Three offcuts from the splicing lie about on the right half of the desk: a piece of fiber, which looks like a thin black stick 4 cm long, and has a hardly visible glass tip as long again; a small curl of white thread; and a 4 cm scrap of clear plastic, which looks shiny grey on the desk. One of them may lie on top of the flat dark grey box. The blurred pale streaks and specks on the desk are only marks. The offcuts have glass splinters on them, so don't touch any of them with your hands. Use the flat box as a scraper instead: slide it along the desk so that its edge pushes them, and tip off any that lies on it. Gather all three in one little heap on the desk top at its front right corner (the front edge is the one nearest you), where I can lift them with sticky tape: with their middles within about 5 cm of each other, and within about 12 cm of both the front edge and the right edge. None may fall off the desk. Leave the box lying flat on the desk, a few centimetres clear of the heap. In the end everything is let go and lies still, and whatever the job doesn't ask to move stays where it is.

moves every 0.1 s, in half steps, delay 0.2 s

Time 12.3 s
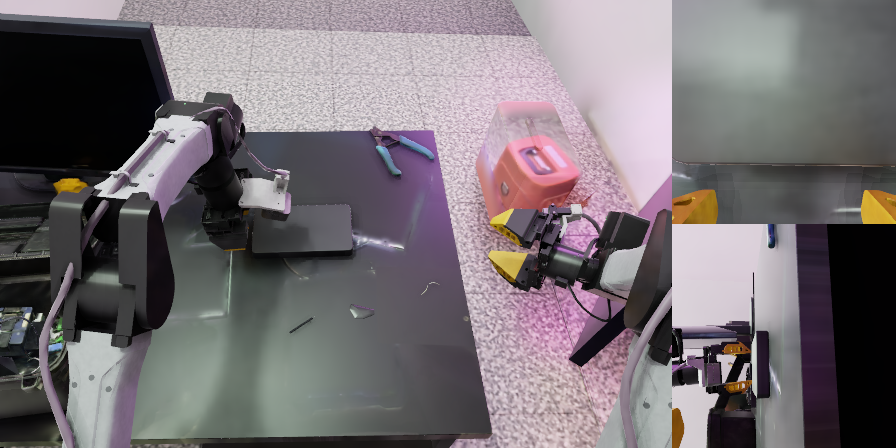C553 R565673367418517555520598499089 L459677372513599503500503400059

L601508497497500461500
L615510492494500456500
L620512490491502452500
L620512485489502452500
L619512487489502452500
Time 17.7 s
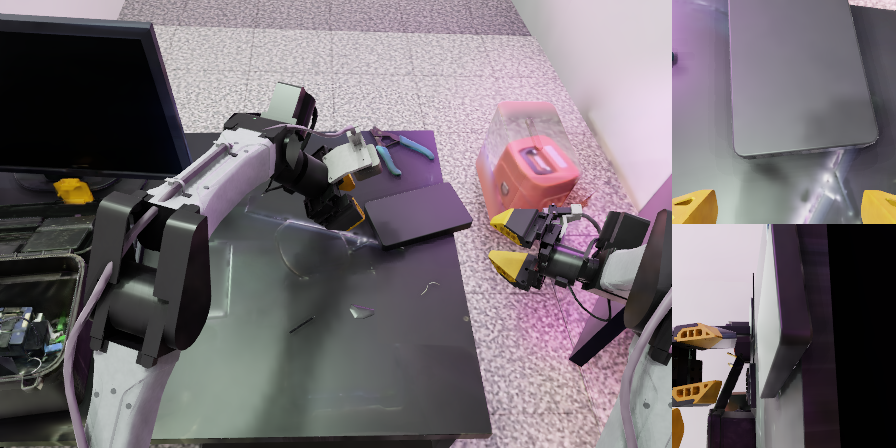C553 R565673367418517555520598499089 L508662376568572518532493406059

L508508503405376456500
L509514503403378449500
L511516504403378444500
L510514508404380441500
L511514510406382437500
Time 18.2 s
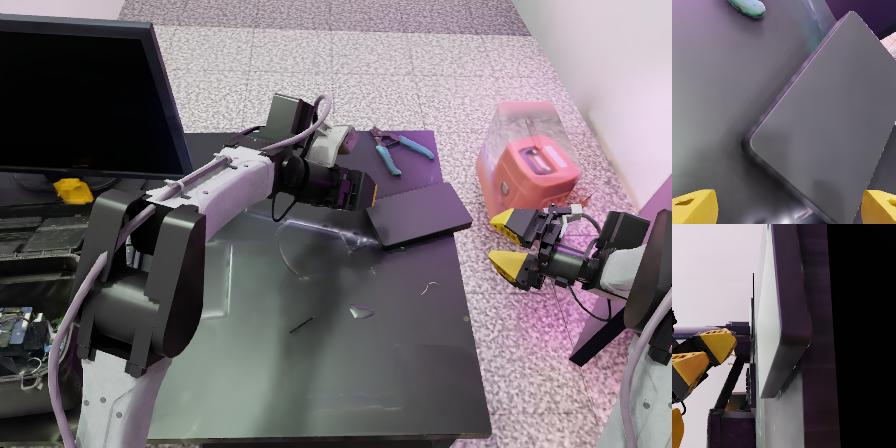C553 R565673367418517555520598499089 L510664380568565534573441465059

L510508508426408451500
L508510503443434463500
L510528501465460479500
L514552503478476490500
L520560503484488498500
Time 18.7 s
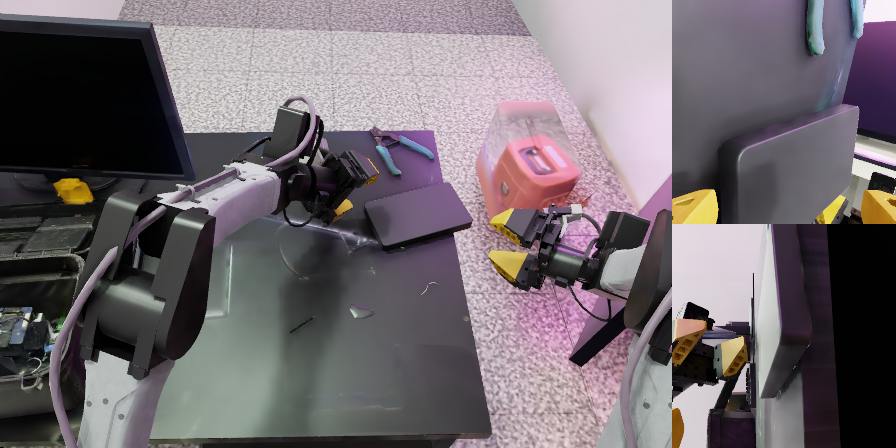C553 R565673367418517555520598499089 L511664384566560545555421525059

L524570504484492503500
R501500503 L530562513486494504500
R501500504 L531546520489496502500
R504498514 L536532525493496502500
R505498521502500501500 L537530528495496502500
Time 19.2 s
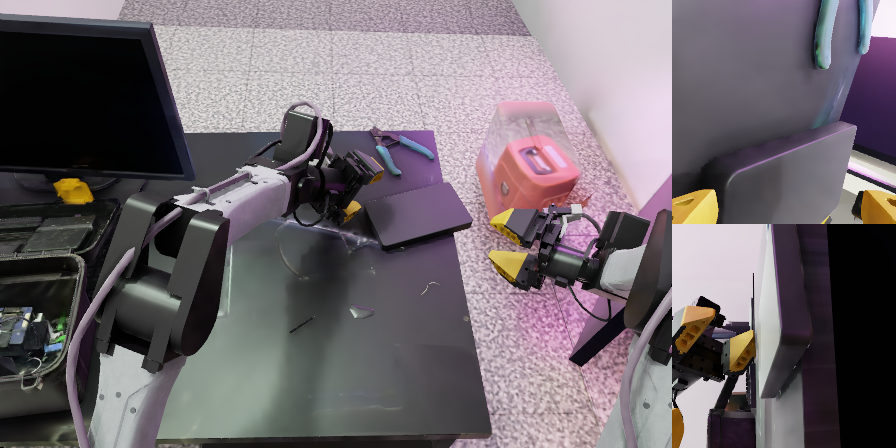C553 R565673367418517555520598499089 L516667387566560545550420533059

R506496532 L536536523492496504500
R507504534499498502500 L535542521492496504500
R504512536 L527544514492496504500
R499524534494496504500 L518544509492496504500
R493538525492496506500 L512542502490496505500
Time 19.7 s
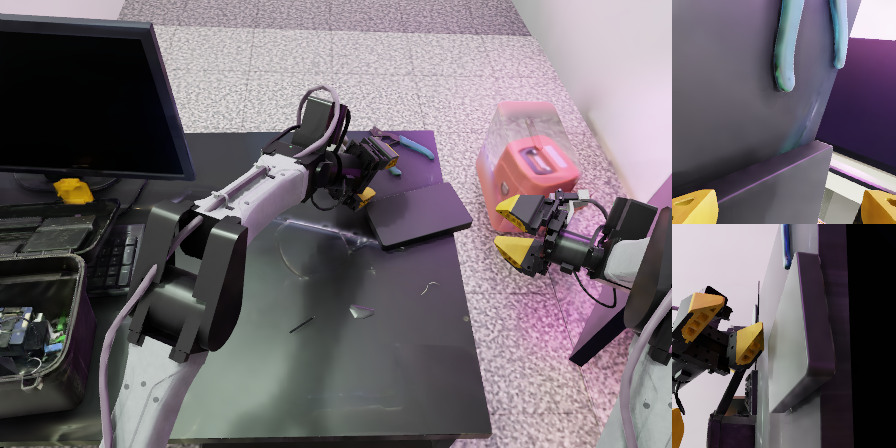C553 R568668372419516557522597504089 L521666393566559546550419532059

R491544520489496507500 L509542499492496506500
R488542515489496507500 L503538491492496504500
R490540509489496507500 L496536482492496504500
R490540505489496507500 L482506466492498504500
R489540500490496505500 L470466453490498505500
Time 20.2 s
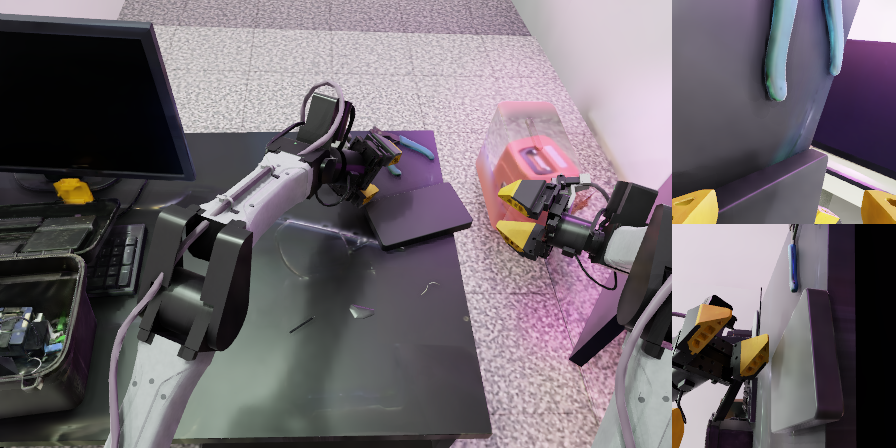C553 R569667378419515556523597506089 L522666395566559546550420533059

R488540498492498506500 L455426446492498504500
R488540498494498504500 L451386447
R487542495492496506500 L455388461
R488542492487498506500 L461414471506498500500
R493524495494498504500 L476466479
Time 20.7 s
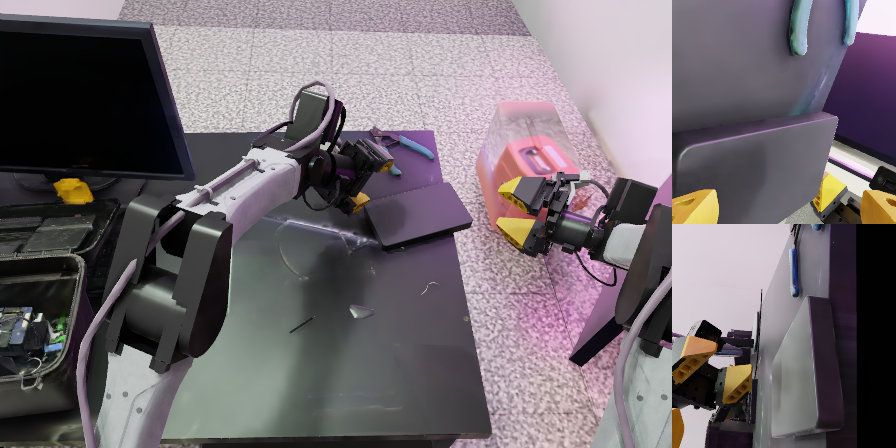C553 R568669379418515556521598505089 L516654385564562544551422536058

L486508480495500502500
R501494503 L490522486492500504500
R501494503 L491514488495500502500
R501494503 L492506493
R501496503 L493506491
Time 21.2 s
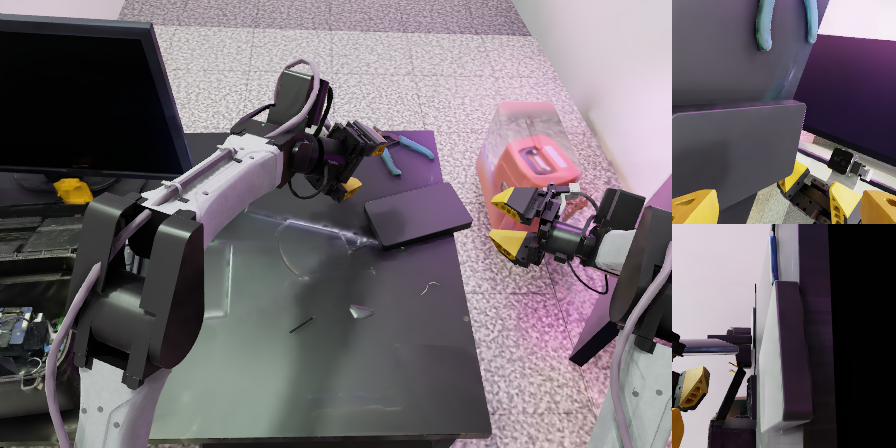C553 R567672378418516554520598501089 L514650384564561546550421535058

L494504494
L495500496
L496492499
L498492499
L500492500
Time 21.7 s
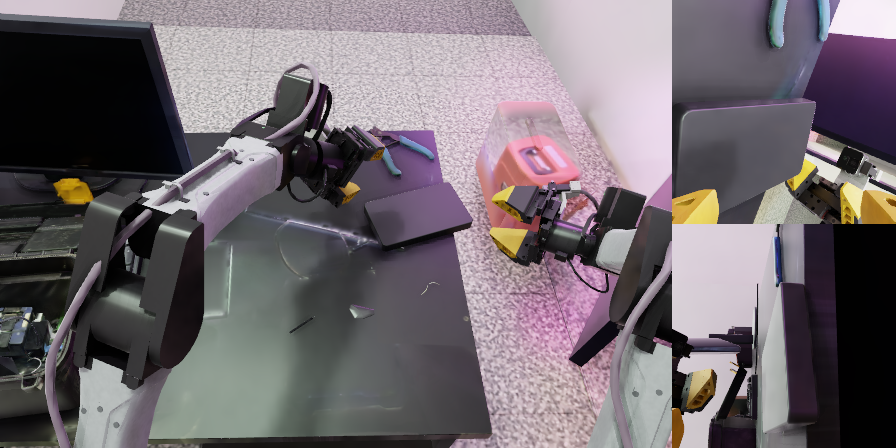C553 R567672378417515554520598502089 L513651383564563545551422536058

L500494500
hold
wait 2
R489504500 L490490492501502503500
R477506500501500504500 L482484485502502507500
R456514499496500511491 L455460465505504515500
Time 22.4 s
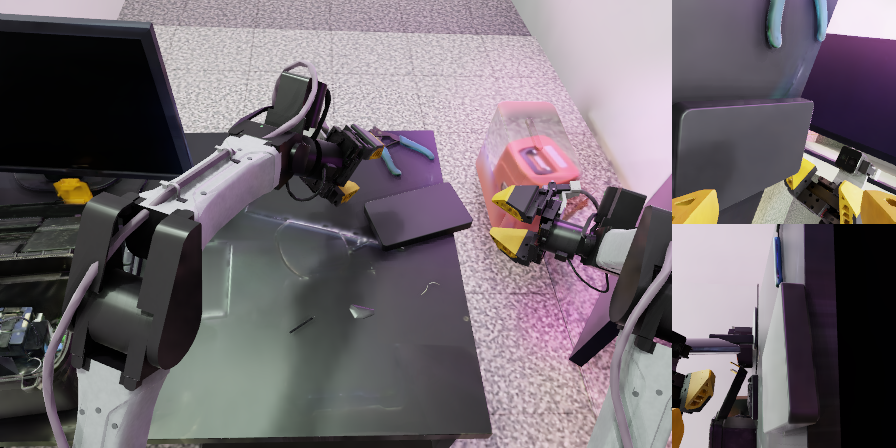C553 R567671379418515555520598504089 L513651382564563544551422536058

R436530488483500519491 L435442450511506523500
R430544482472502526482 L410424436517508531506
R434548483467502527482 L395414431521508537506
R453544488466506524482 L387418428523510542507
R468536493468508518490 L385426430522512546505
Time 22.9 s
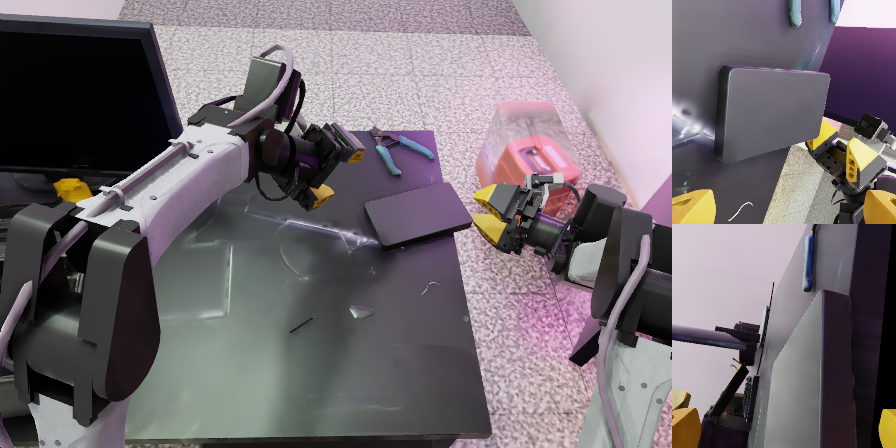C553 R558670381416506554518597517070 L501640370559569542561428533063

R487524495474508514482 L385438430519512549507
R498516495480508508482 L384446432517514548505
R500510494485508505482 L384452432516514550507
R500502494489508502482 L384454432516514550505
R501496496491508501482 L382460431514516551507
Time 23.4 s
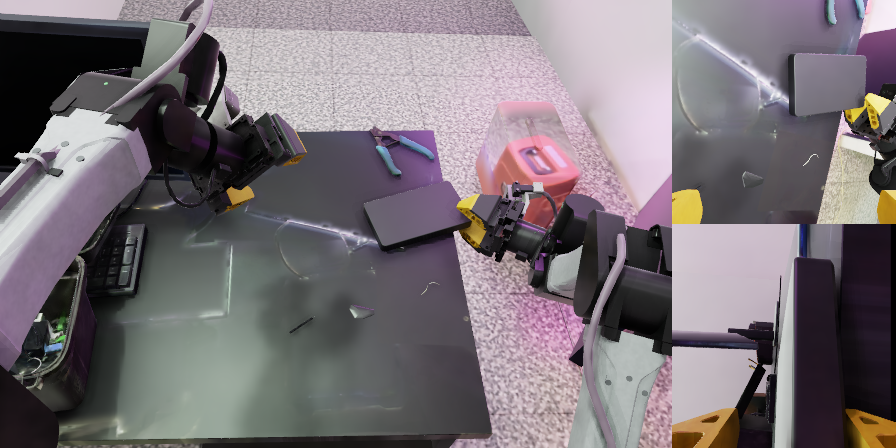C553 R553673380415505553510599507039 L478621352544578545579443522074

R501488498494506500482 L382464431512516551505
R501486498496506499485 L382468431509516552507
R503484499498506499487 L382470431507518551505
R504484495501508498491 L384474432505518551507
R505484491499512497491 L385474436504520550505
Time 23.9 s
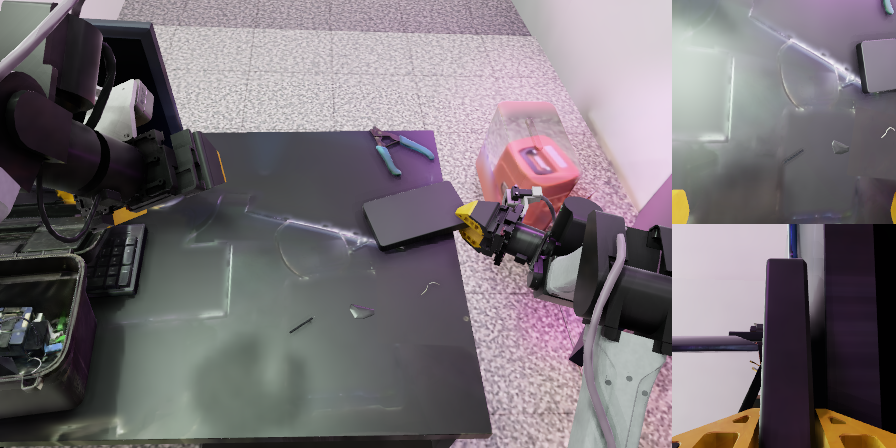C553 R552674380415505553508600503019 L454609333525584549593465511085

R512486485499520497491 L400478446503518546505
R518486479499526497490 L413478457502518541500
R525486473499532497490 L438482476501514532500
R529488472496536499490 L455486488500512523500
R531488473496538499490 L473492503500508517500
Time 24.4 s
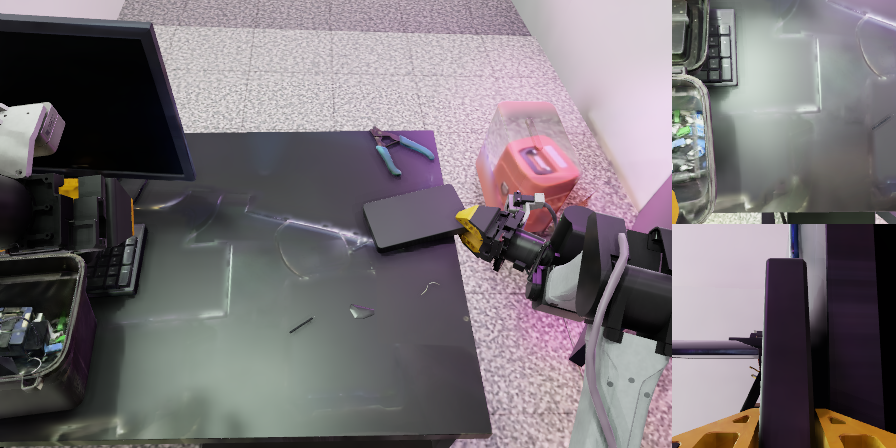C553 R552674377419505558509600503019 L434603317509587549599489503093

R536490477496538499490 L482496509500504511500
R537490485496534499490 L488496511499502508500
R537490492499530497490 L488496511500498506500
R537498498499526497514 L489496513
R535504502499524496508 L489498513
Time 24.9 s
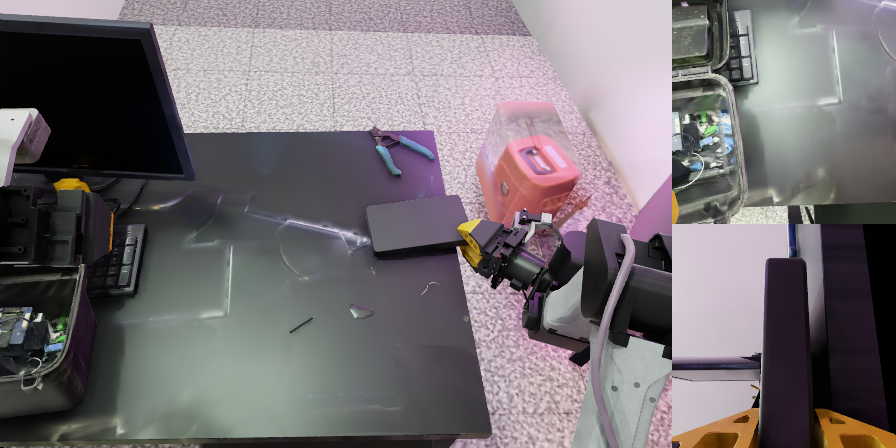C553 R552673370426505568508600501019 L431602315506587549600495497093

R535506504499520496529 L490500511
R529506502499516496523 L494504511
R525504502499510496534 L496504511
R521504505498504493522 L497504508
R516498516497492490517 L501502504
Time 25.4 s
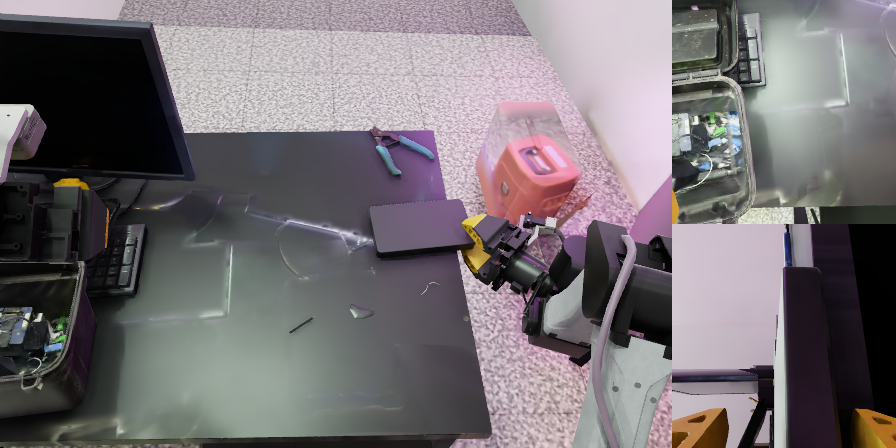C553 R554674371430506571509600501056 L429601316503587550600498498093

R513486528501480485508
R507468534509470480500
R505454534519464477500
R505444527528470476500
R507440522535478478500
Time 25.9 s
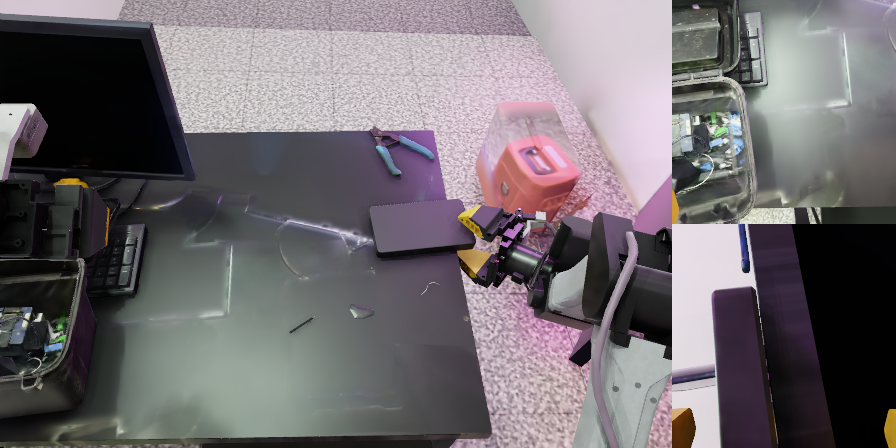C553 R553680375422517561509598485079 L429602317502587549600498498093

R506448513532486482500
R508456507526494488500
R509460505520498490500
R509462505515500493500
R508464503513500494500
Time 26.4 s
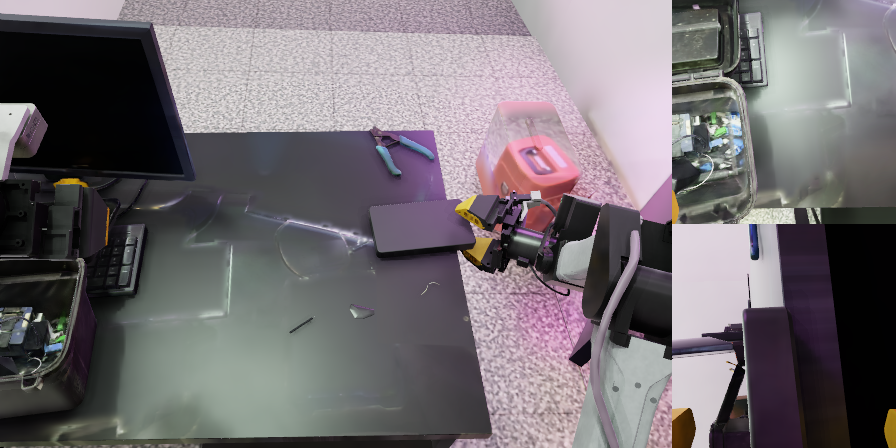C553 R553677377417518552517598494079 L429602317502587549600498499093

R508464503510500495500
R508466503510500497500
R508474503505500498500
R506490500
R505502498
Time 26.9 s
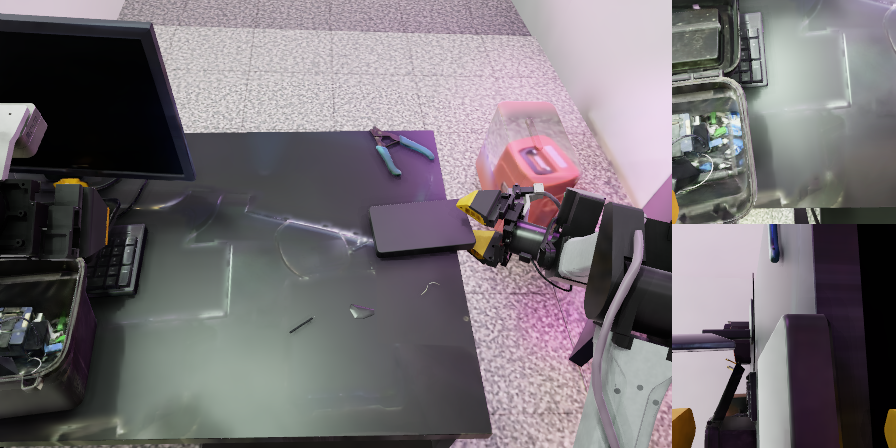C553 R553672378416517552520598501079 L429602317502587549600498499093

R506502500
R504502499
hold
hold
hold
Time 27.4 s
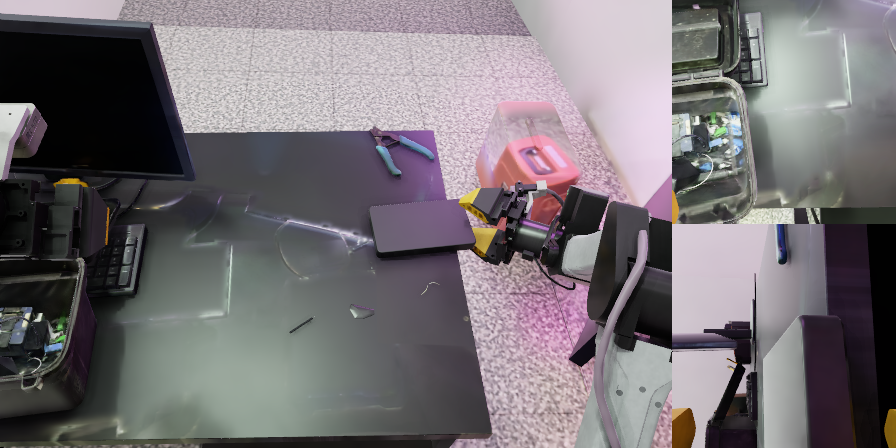C553 R554672378417517553520598500079 L429602317502587549600498499093

hold
R493504495500498506491
R487506489502494511491
R486508486495494513482
R486524480485496514482
R486524480483496511482
R488516481487496508482
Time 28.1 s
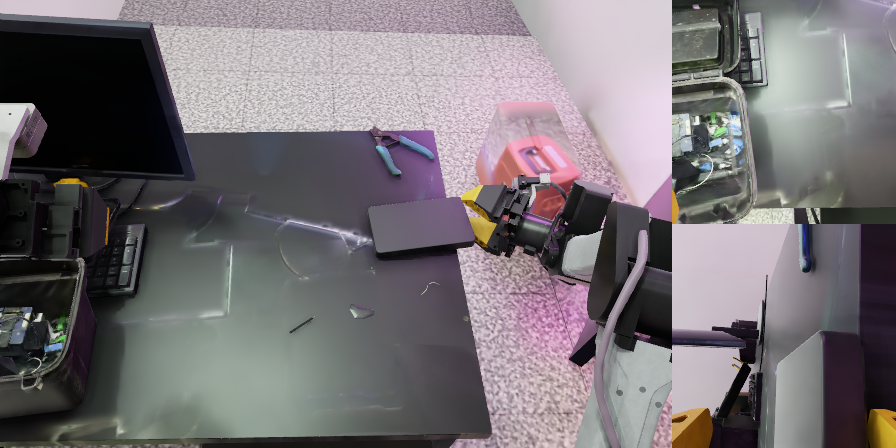C553 R554669379416513553519598507060 L429602317502587549600498499093

R489512483489496507482
R490506486492498506482
R490504486494498504482
R489504488494498504482
R497502490496498505485
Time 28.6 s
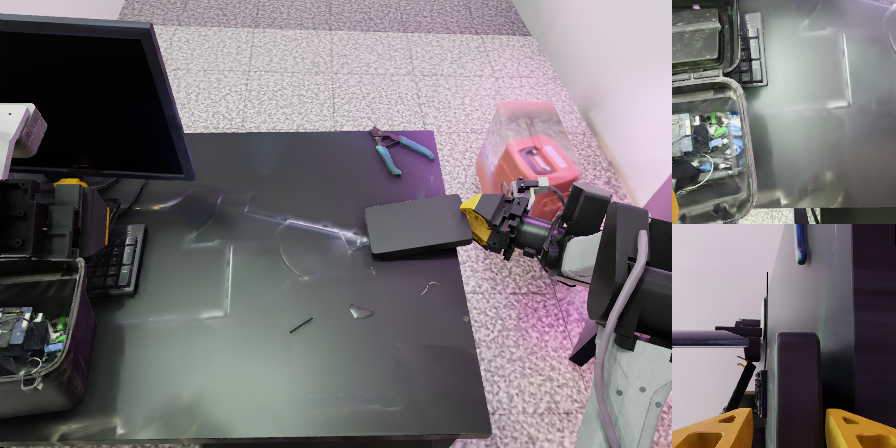C553 R553670378416513552517599502022 L429602317502587549600498499093

R503500491496498505487
R520500492497498503491
R535500491497500503491
R545494499504500501491
R547492506510502497490
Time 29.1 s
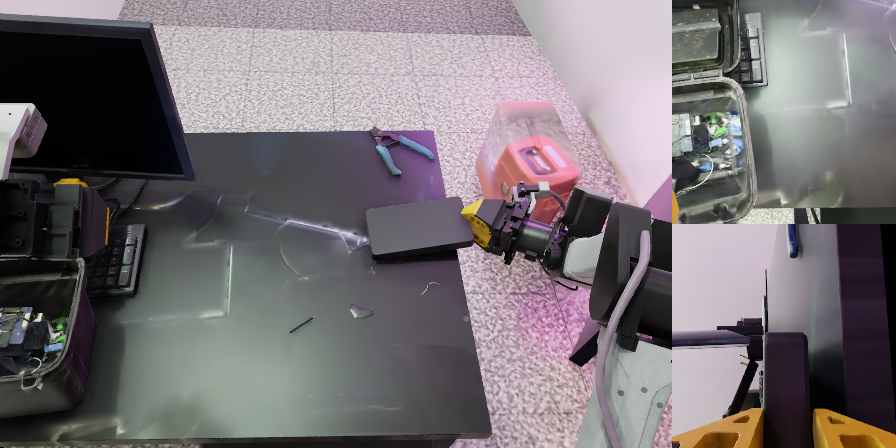C553 R556671376415513551514599497019 L429602317502587549600498499093

R534492506510500497490
R518496502506496500490
R504498501506494502490
R497498503506494502490
R496508501505494504514
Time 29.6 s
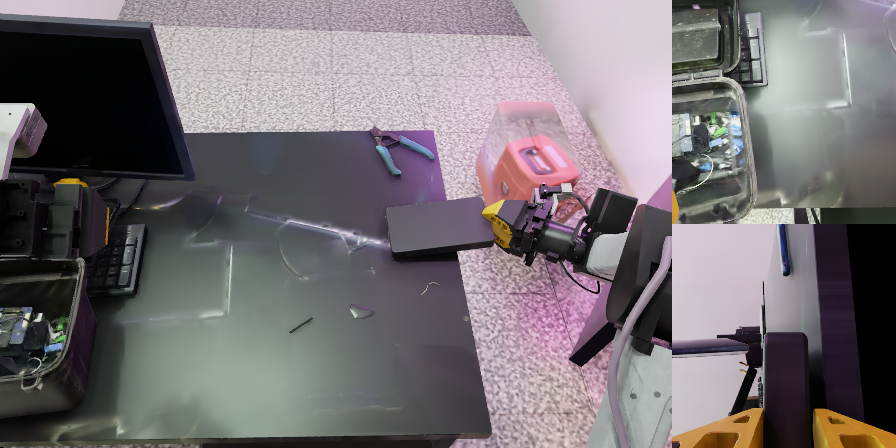C553 R563670377417515554516599498019 L429602317502587549600498499093

R496516501503494503508
R496522501501496504530
R496532499501496504523
R491534497497496503533
R485536495494496504522
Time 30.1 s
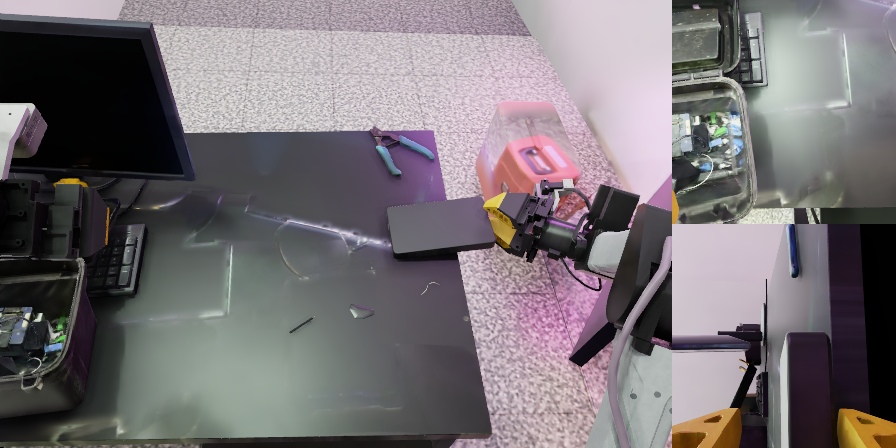C553 R563669377417513554517599502045 L429602317502587549600498499093

R472532494496496501513
R455528495495496496500
R450530491493496495500
R444526491494494494500
R456520493498496495500
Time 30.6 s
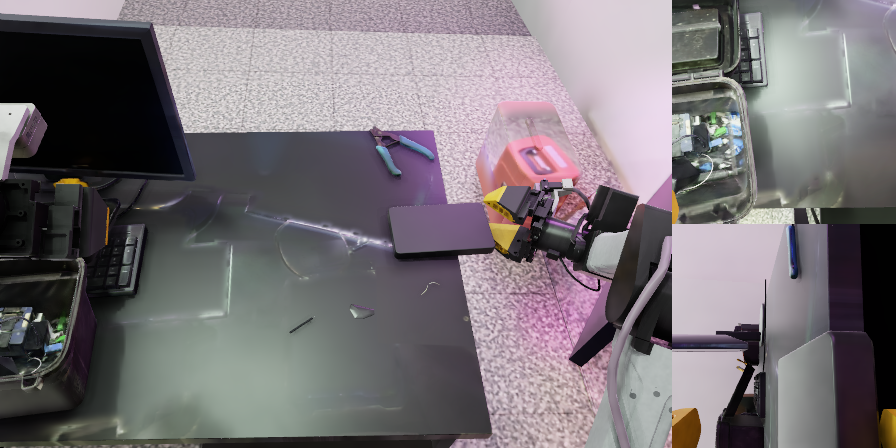C553 R561670377416514553518598502075 L429602317502587549600498499093

R472514496
R482510496
R484510497
R484510497
R484508497
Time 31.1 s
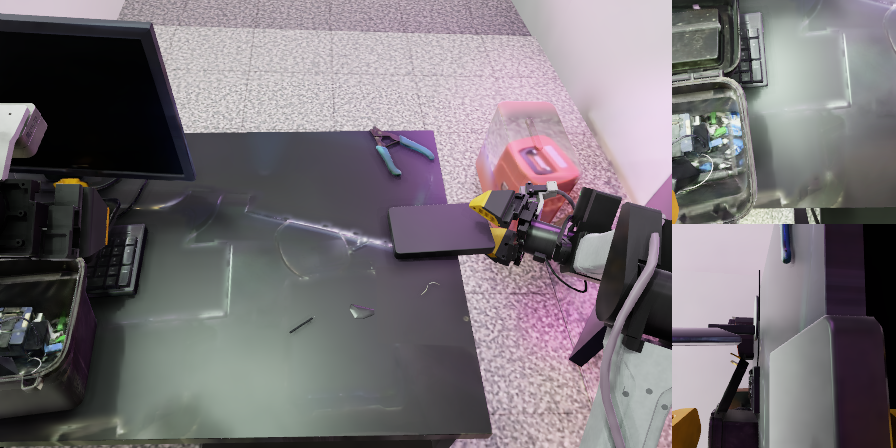C553 R558672377416515552519598502075 L429602317502587549600498499093

R486506497
R490504499
R496500501
hold
hold
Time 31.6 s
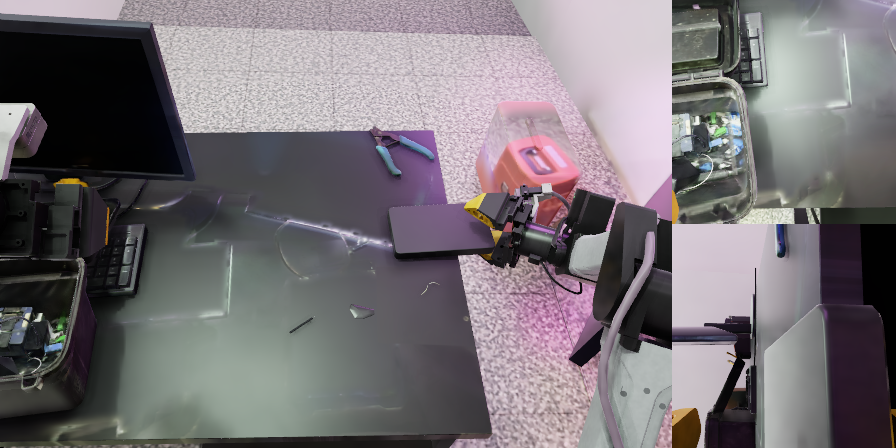C553 R556673376416516551520598502075 L429602317502587549600498499093

hold
hold
hold
R499500497498502499491
R499498497498504499491
R498494499498502499482
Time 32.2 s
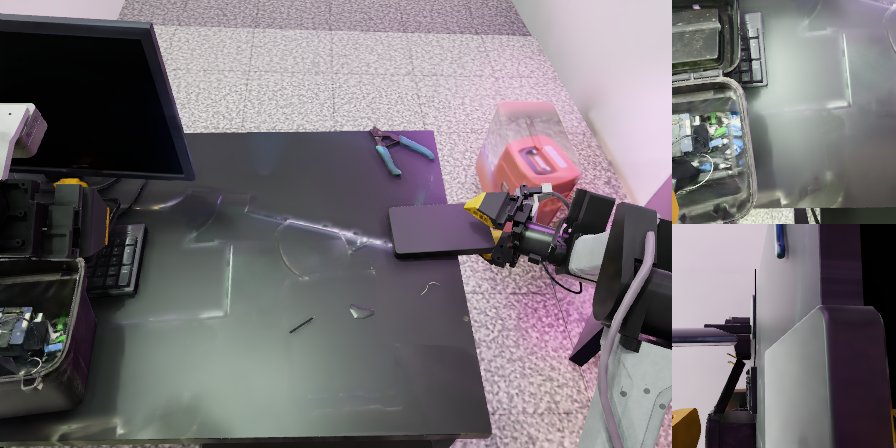C553 R556673376416517552520598501071 L429602317502587549600498499093

R498490499497502501482
R500488500499500502482
R498482499499500502482
R497478501502498501482
R497478501502498501482
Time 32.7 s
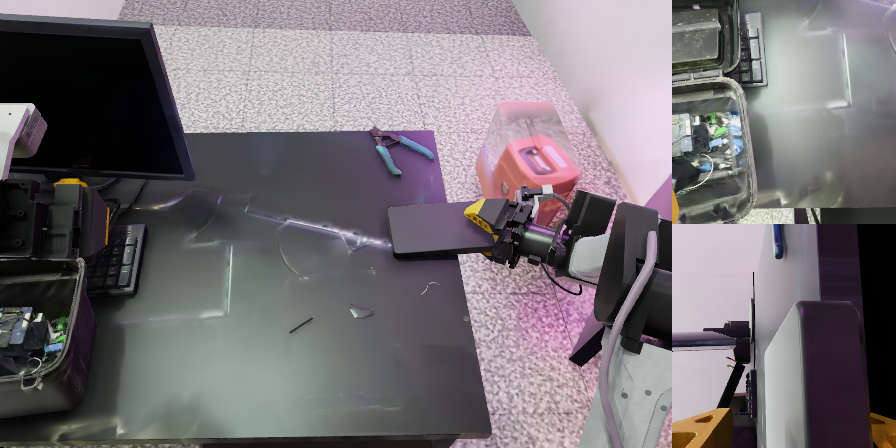C553 R556672376417518553520598499038 L429602317502587549600498499093

R499482502502498501482
R500486500502498501484
R496472501503498492486
R494458500501500485487
R486430504509498463491
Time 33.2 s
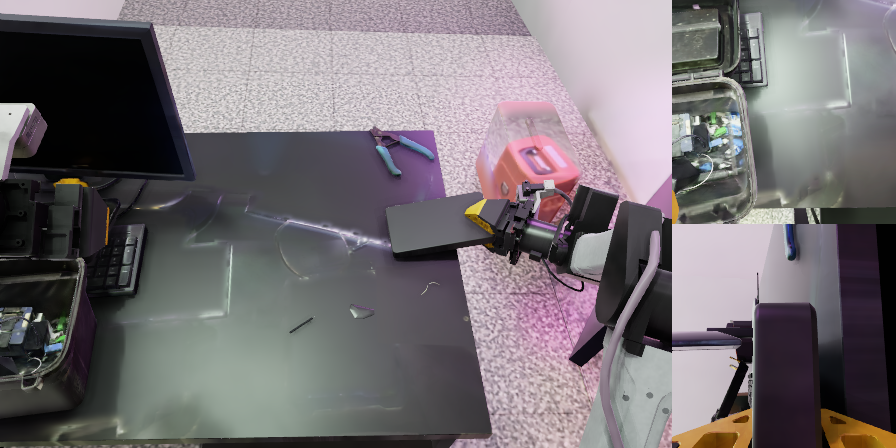C553 R555669376417518553520598499019 L429602317502587549600498499093

R478402509517496445491
R470378519530492428491
R468364529538490418490
R483376524537484432490
R499398515531478447490
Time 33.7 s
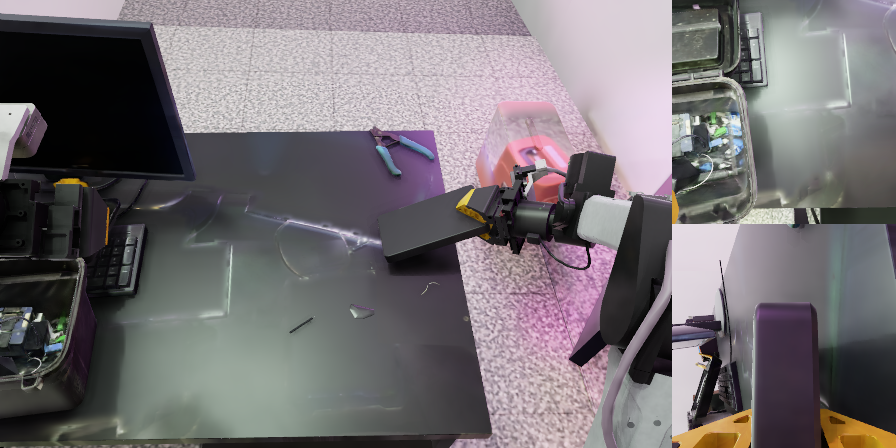C553 R549658372423542548543590490019 L429602317502587549600498499093

R506424496531458447490
R501436479533438437490
R495436477550420431490
R486446480561408428490
R483470471563404431490
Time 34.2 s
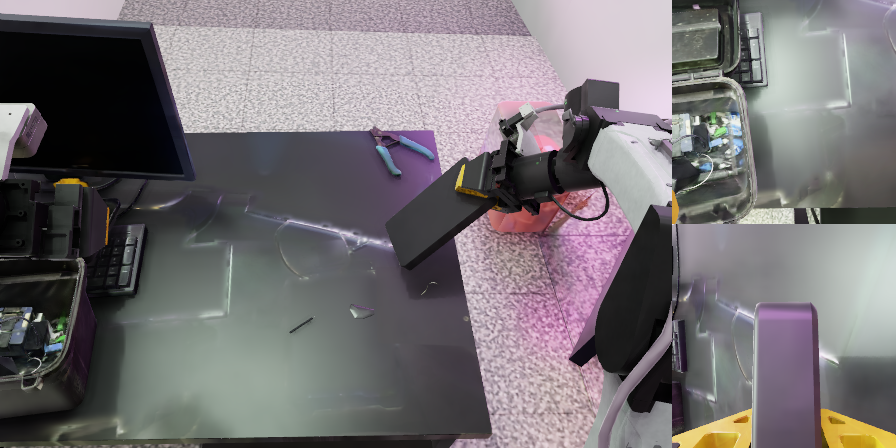C553 R545640366433566535573568510019 L429602317502587549600498499093

R487478466564404432490
R490474462571404438490
R489468454576404442490
R484484448579406451490
R483502447577406457490
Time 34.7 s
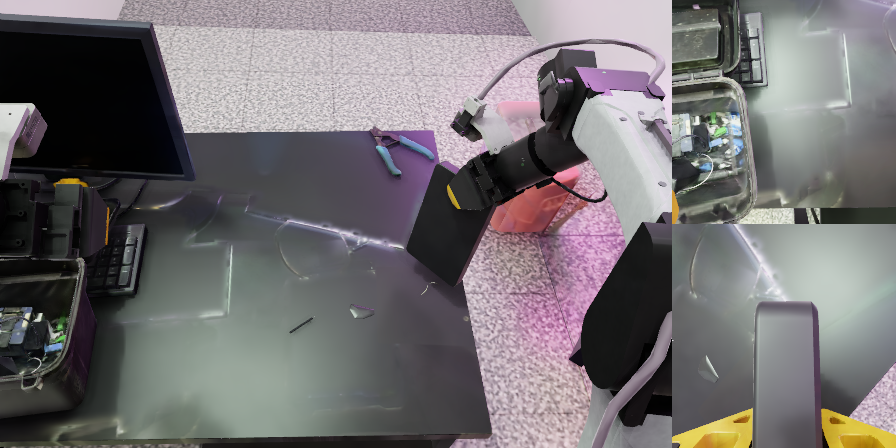C553 R540635356449582526564516575019 L429602317502587549600498499093

R482524449569414467490
R481534453564420474490
R482540466548436483490
R481538474535450491490
R485518488522468499490
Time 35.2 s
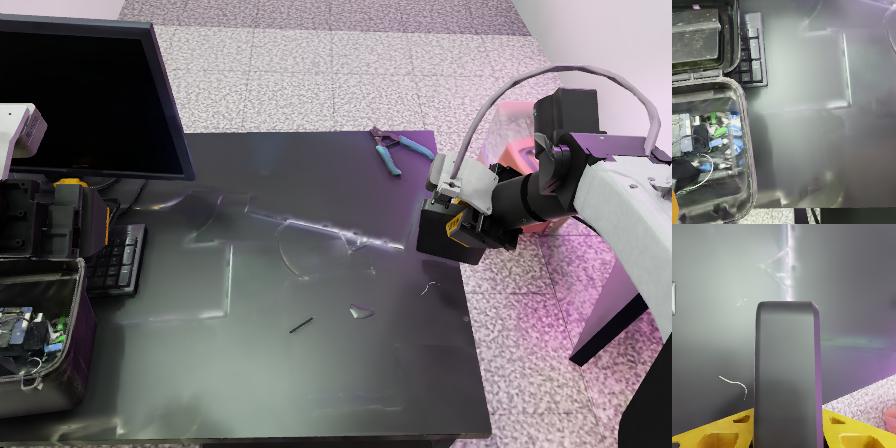C553 R538640346451579538519467593019 L429602317502587549600498499093

R489502494512480502490
R491488501509488505490
R492486504509492505490
R494488504506492506490
R495490502504494506490
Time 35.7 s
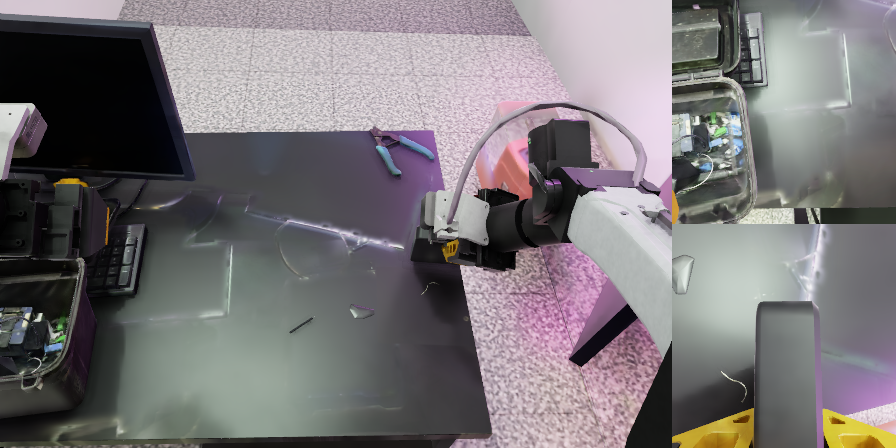C553 R537644344449577538507460592019 L429602317502587549600498499093

R495490502504496506490
R497492503
R499494504
R501496503
R501498503
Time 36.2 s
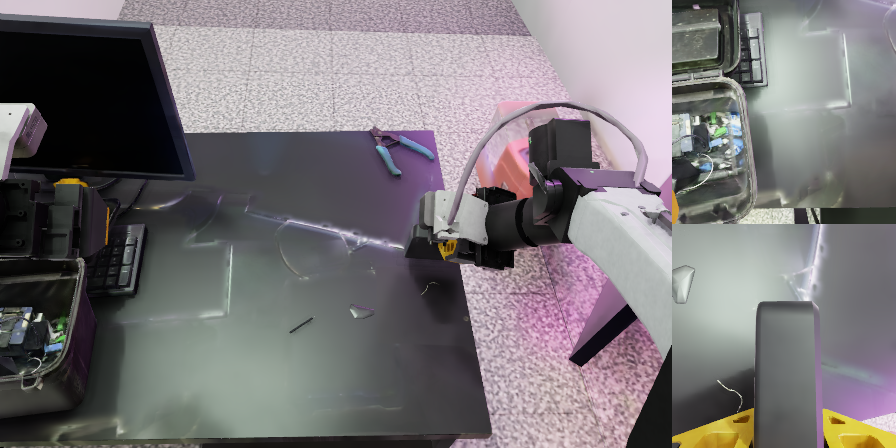C553 R535642344446575537505459591019 L429602317502587549600498499093

R503498503
hold
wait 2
R501520503499500502490
R501542503501498504490
R498556493497496508490
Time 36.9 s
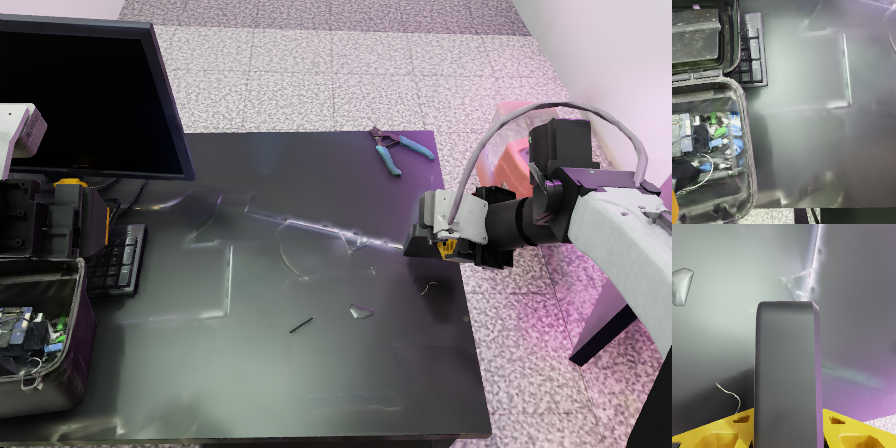C553 R535642345445574539505457590019 L429602317502587549600498499093

R497564478491496507490
R496554464490498505490
R494546456490498505490
R496530439490498503490
R496530422489500502490
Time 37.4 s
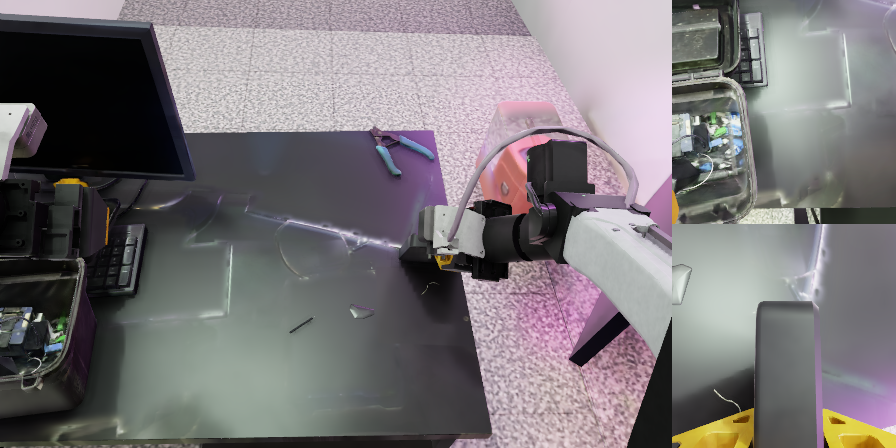C553 R534647343443571541504453588019 L429602317502587549600498499093

R495530411487502502490
R495530407487502502490
R495530407487504502490
R495530405485504501490
R495530407484504503490
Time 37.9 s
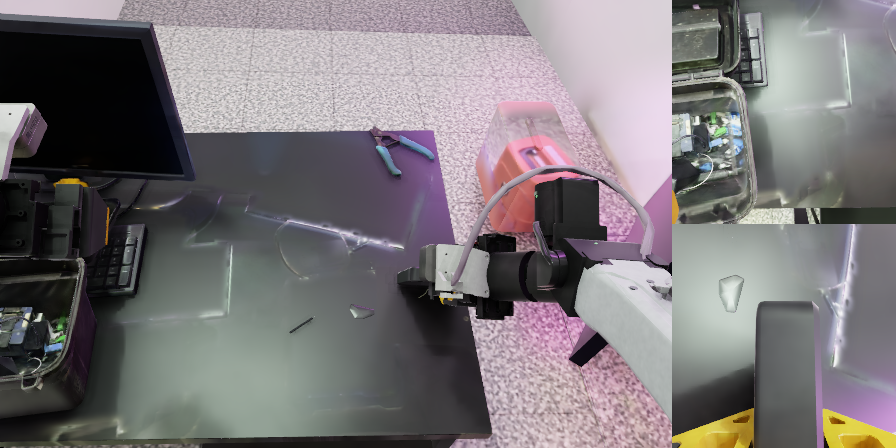C553 R533648328442570541503451587019 L429602317502587549600498499093

R495530407484504503490
R495530407484506503490
R495530405484506503490
R495528407484506503490
R497528408484504503490
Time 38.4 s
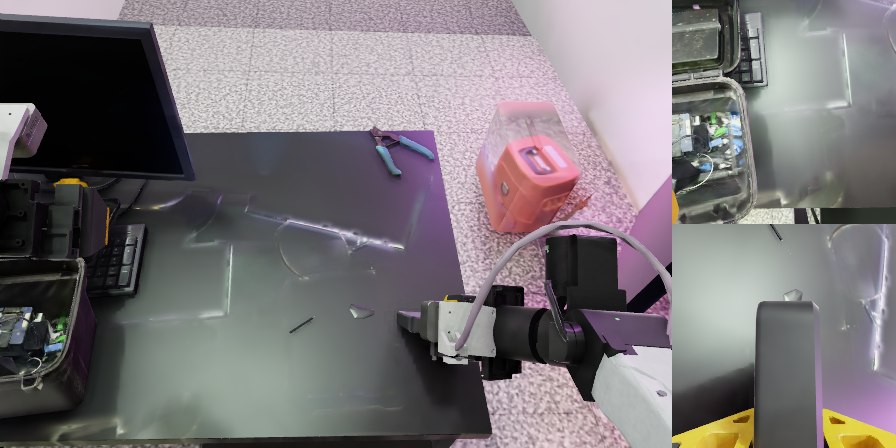C553 R532648312442570541503451587019 L429602317502587549600498499093

R497526418482504502490
R497526431484504503490
R498524451485504501490
R499524461485504501490
R501522479484504503490
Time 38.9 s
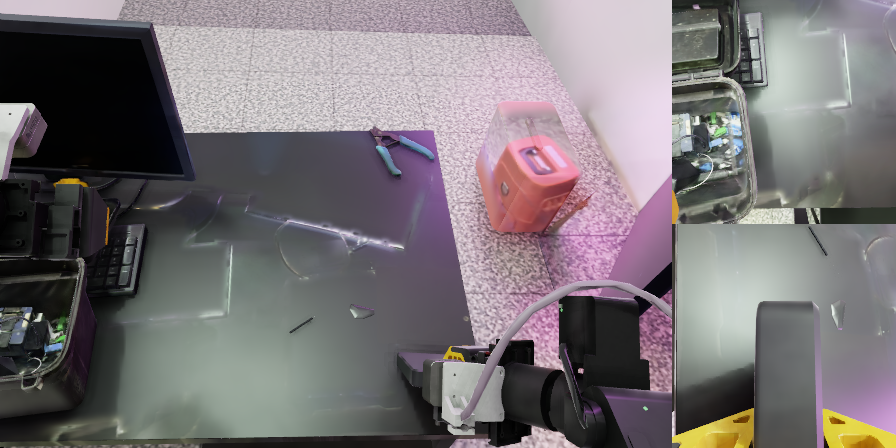C553 R531648297442570541503451587019 L429602317502587549600498499093

R501522490485504501490
R502514507485504501490
R503506520485504501490
R504490531487504502490
R506476538489504500490
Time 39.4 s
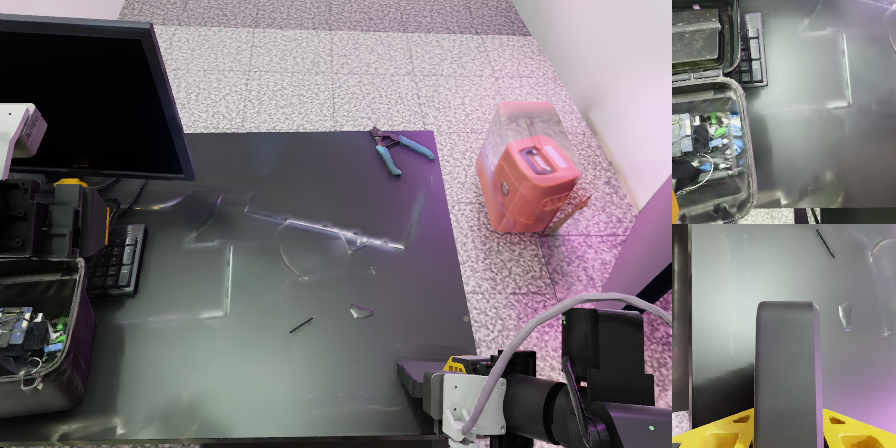C553 R531648295442570541503452588019 L429602317502587549600498499093

R494454536485514501490
R480436533480524502490
R451444544464548506490
R431462556447570513490
R420486569433592521490
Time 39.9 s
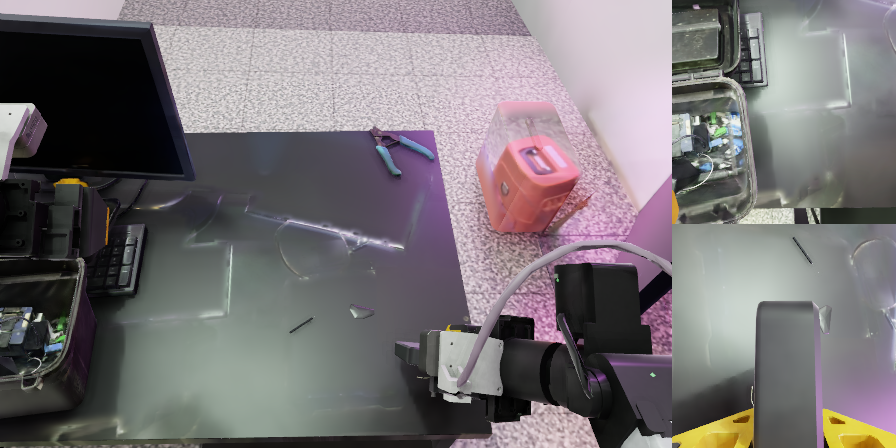C553 R528639301442572539507457590019 L429602317502587549600498499093

R419496580430608524490
R418502583432616531490
R417504585436618537490
R414504586442618543490
R411506585447616549490
